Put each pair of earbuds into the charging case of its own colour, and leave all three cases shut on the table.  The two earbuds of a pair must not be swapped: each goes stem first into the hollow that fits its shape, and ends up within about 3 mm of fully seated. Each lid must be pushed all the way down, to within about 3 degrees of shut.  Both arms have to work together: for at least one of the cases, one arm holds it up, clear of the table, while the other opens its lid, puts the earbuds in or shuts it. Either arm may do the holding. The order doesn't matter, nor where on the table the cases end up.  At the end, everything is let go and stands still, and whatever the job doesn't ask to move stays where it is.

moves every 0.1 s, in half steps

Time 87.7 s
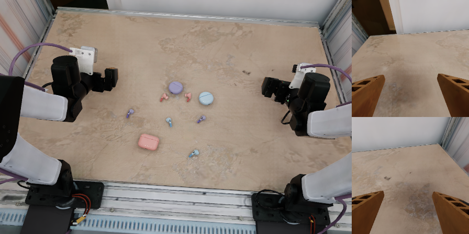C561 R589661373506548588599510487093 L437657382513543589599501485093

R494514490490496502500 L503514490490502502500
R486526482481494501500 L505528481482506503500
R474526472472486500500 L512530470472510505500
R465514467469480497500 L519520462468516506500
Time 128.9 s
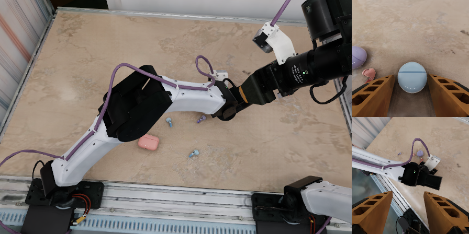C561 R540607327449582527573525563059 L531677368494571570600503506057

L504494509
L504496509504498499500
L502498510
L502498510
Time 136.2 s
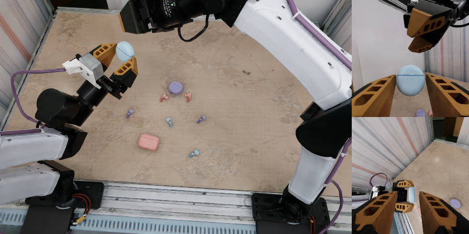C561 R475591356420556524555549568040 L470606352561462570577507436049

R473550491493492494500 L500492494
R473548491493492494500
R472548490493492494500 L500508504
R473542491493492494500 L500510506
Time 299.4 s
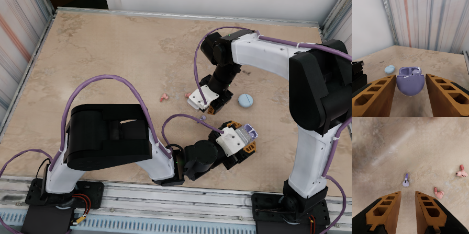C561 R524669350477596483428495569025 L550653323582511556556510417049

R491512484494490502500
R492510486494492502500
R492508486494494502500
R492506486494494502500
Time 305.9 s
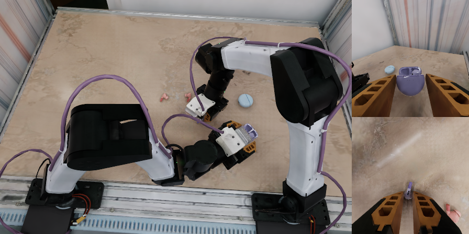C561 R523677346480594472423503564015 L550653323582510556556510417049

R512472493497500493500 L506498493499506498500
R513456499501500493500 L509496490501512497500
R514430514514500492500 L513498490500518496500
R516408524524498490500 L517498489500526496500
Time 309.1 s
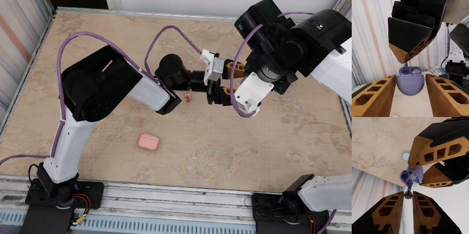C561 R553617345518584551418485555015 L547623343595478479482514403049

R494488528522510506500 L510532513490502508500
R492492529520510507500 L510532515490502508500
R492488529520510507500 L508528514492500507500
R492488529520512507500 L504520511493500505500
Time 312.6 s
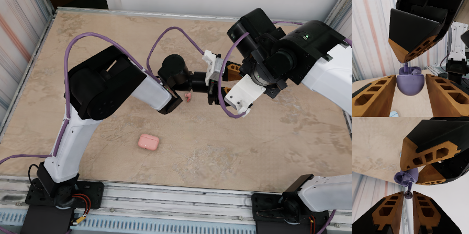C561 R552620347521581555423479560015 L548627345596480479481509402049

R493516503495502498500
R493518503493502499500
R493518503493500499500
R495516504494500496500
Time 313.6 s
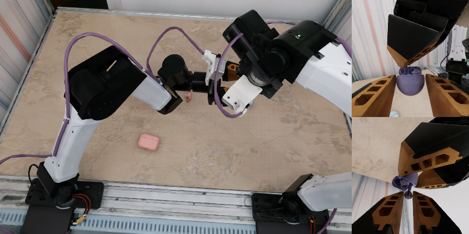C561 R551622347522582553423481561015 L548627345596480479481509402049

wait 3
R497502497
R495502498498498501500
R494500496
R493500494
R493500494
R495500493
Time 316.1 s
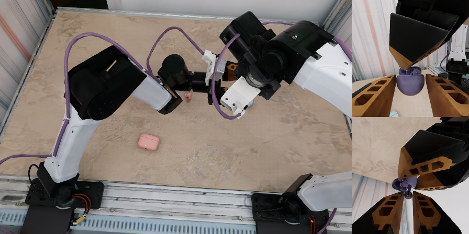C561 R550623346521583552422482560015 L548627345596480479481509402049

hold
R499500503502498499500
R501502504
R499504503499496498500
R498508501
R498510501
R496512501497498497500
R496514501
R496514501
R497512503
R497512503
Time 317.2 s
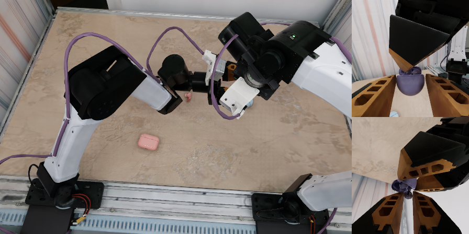C561 R549624346522583552422483560015 L548627345596480479481509402049

R497510503
R497510503
R499510503
R499510503
R499508503
R498508501
R498508501
R498506501
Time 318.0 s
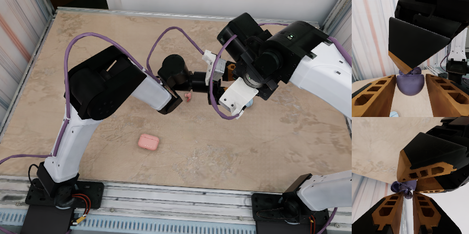C561 R549624346522583551422483560015 L548627345596480479481509402049

R500506500
hold
hold
hold
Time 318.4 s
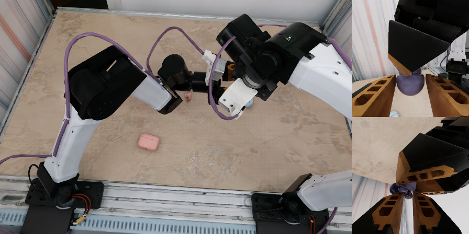C561 R549625347522583551422483560015 L548627345596480479481509402049

hold
hold
R502498499499500498514
R502498499499500498506
hold
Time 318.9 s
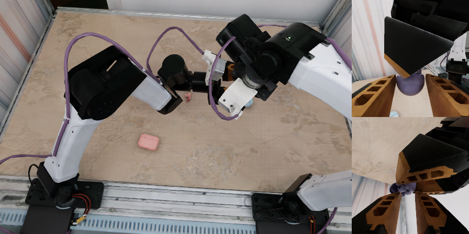C561 R549625347521583551422483560023 L548627345596480479481509402049

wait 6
R502492499
R502486499503498501500
R502472499508496503500
R502458499512494508500
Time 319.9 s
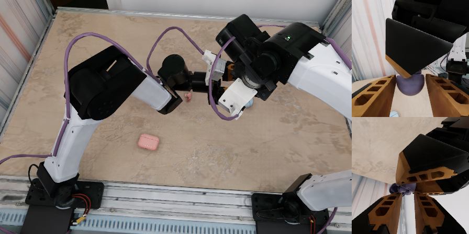C561 R548625347522583551421484559021 L548627345596480479481509402049

R500434496519492514500 L497500497500502500500
R500412494526488522500 L496498495501504502500
R498400490530486531508 L488492492499510503500
R495402487530486538508 L483486490495514504500
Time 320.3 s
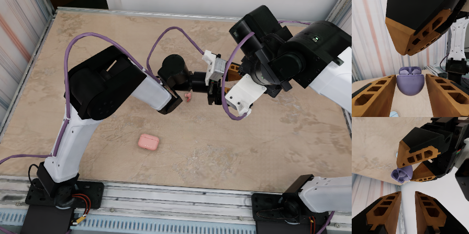C561 R549615345512579560420473553026 L548627345596480478480509403049

R491408488532486543515 L474474489491518506500
R490412491534488547511 L467462492489520504500
R491416493535488549516 L463446489489522504500
R489424494533488549511 L461430483490524502500
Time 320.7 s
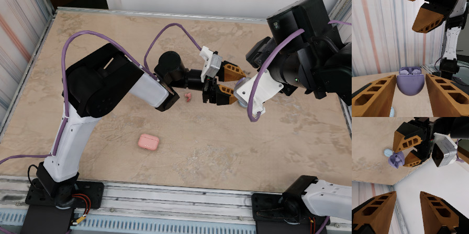C561 R548603342493570571424450542046 L545628345595483473473500404049

R487438494530488548516 L461410479494526500500
R483442496530488548510 L461398477496526500500
R485450495529490546505 L461394479495524498500
R486454497528492543500 L461398479494522500500
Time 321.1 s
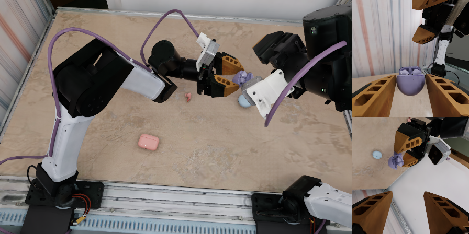C561 R548598340479560577433434533059 L541619345592482465464494407049

R485468500521494537500 L467412481496518500500
R483478505516494530500 L472422483497516499500
R480494508508496525500 L476436484499512498500
R478500511504498520500 L480446487502508499500
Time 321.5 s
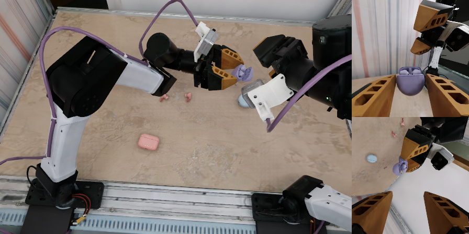C561 R547599339472556578437428529059 L539614344590482461459490410049

R482494509506500519500 L481452486504506499500
R482494509505500517500 L482452488505504496500
R482496509502500516500 L485456489505502496500
R482498509501500514500 L486458491505502496500
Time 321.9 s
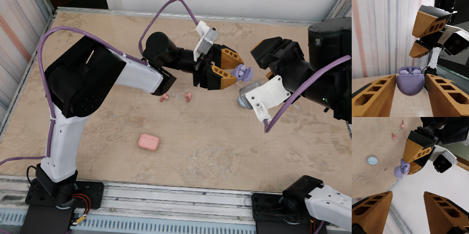C561 R546601339471557577438428530059 L538613344590482460458489410049

R482496509501500514500 L486458491507502495500
R482498509501500514500 L486458491507502495500
R481502507501500514500 L486462493505502496500
R481500507501500514500 L491476495
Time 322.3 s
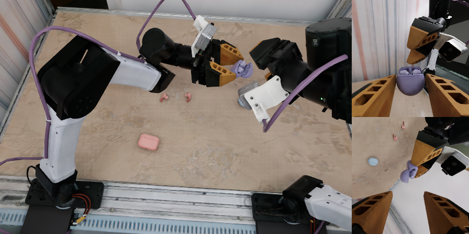C561 R546602339471558576438428531059 L537608343589481459457492410049

R481496507501500514500 L497494497
R483492507504500516500 L500504500
R483490507504500516500 L501506502
R485488506506500515500 L501504502
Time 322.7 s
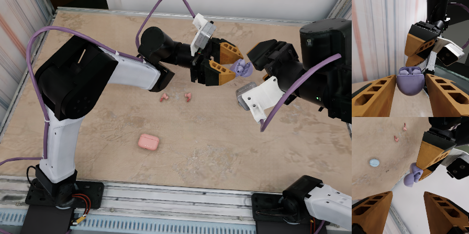C561 R545604340472560575437429533059 L536607342589481458456492410049

R483490507504500516500 L501504502
R485488506506500515500 L501504502
R485486506506500515500 L501504502
R487486505505500513500 L501504502
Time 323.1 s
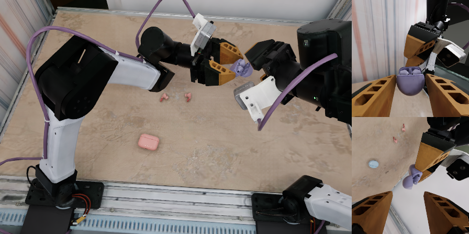C561 R544604341470559575439428533059 L536607342589481458456492410049

R493484503504500511500 L501504502
R496488501505500507500 L503504501
R499494498 L503504501
R502496499 L503504501
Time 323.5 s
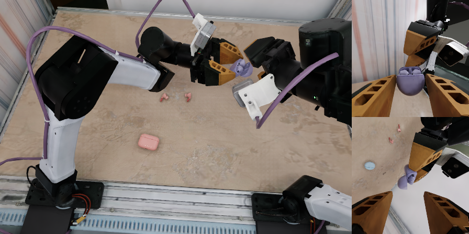C561 R543603341468556576442425531059 L536607342589481458456492410049

R504498499 L503504501
L501504502
L501504502
L503504501
R496510500496500500500 L503504501
R489520500491500499500 L503504501
R484528498489500500500 L501504502
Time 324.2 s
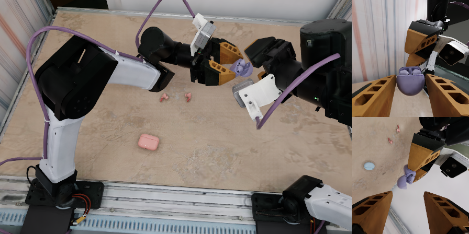C561 R542602341467556576443424531059 L536607342589481458456492410049

R480536499485500500500 L501504502
R479530506487500499500 L503504501
R477516512489500500500 L503504501
R480500510494500500500 L501504502
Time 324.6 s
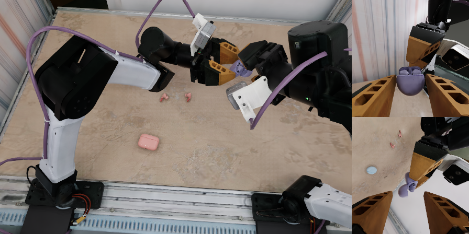C561 R540606341467560573442426535059 L536607342589481458456492410049

R484486509499500503500 L501504502
R491468506 L501504502
R494458507507500506500 L501504502
R494460507506500504500 L501504502
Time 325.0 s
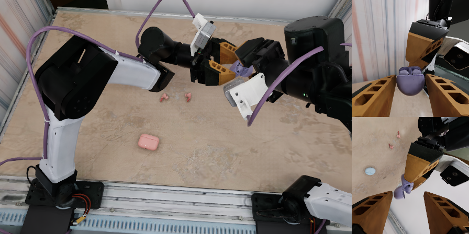C561 R538604342466559573443425534059 L536607342589481458456492410049

R494470507505500502500 L501504502
R494470507 L501504502
R492468507505500502500 L503504501
R492466507505500502500 L503504501
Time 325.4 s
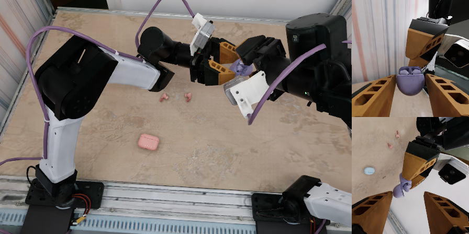C561 R538603342466559573444425534059 L536607342589481459457493410049

R490466508506498504500 L503504501
R490470508506498504500 L502504499
R490472506506498504500
R490476506
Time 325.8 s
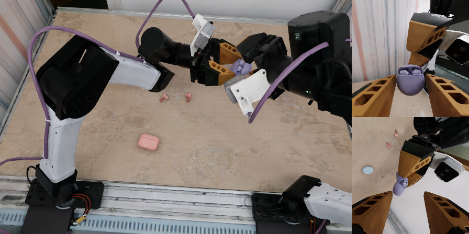C561 R538602342465558574444424533059 L536608343589481459457492410049

R490478506
R491478506
R491478506
R493482505
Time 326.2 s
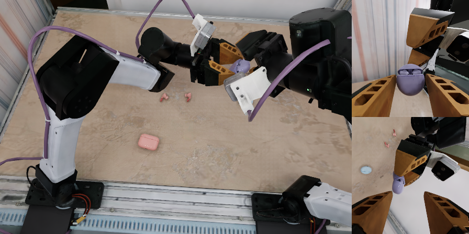C561 R538599342465556575445423532059 L536608343589481459457492410049

R494490502
hold
hold
hold
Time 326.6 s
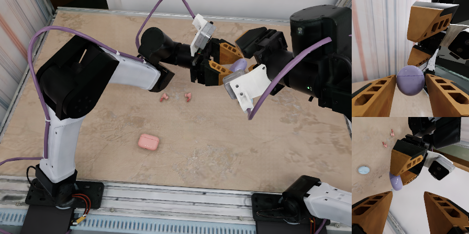C561 R537599343464555575445422531059 L536608343589481459457492410049

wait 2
R506498500 L500498500
R510494498502502499500
R521484498506506500500 L499502503499498503500
R532476498509512501500 L500506506496498506500
R533476497507520506500 L491518514495494509500
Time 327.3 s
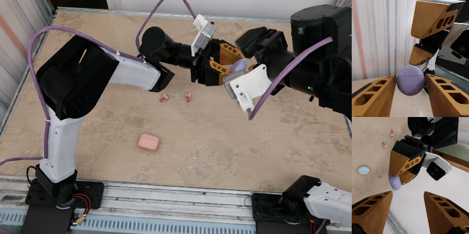C561 R537598342463555575446422531059 L537609343590482459457489410049

R529478497504528511500 L480524519494490511500
R518494501495538519500 L464534527495482515500
R501512504486544525500 L451532535498478516500
R494522507481550529500 L444524533503476514500
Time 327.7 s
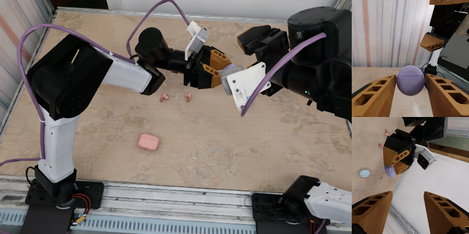C561 R536596342467553578457418538059 L532617347594489467466478409049

R491532510480554530500 L444526531505474513500
R490536508480556532506 L441536526504476516500
R491534506483558533506 L441542524503476518500
R491532504486558534505 L437544521503476518500
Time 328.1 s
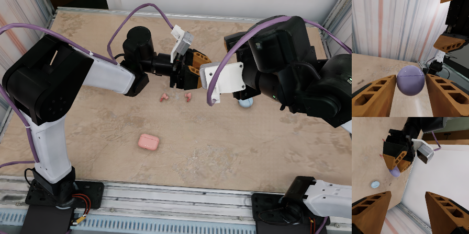C561 R529602342474557578478418553065 L523625352598498480480472406049

R488530503486558534500 L436544517505476517500
R486530501487560533500 L435546515506476519500
R485530500490560534500 L436546513506478519500
R484534498492560533500 L437546510508478520500
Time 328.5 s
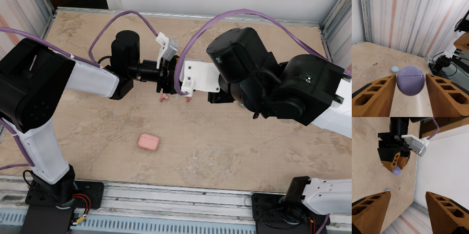C561 R521607341480560578504421561066 L513634355599509493497468405049

R484536498494560533500 L436548508508480520500
R482534499494558535500 L438546506506480521500
R480534497496558534500 L438546506507480523500
R479536496498558533506 L437544504507482523500
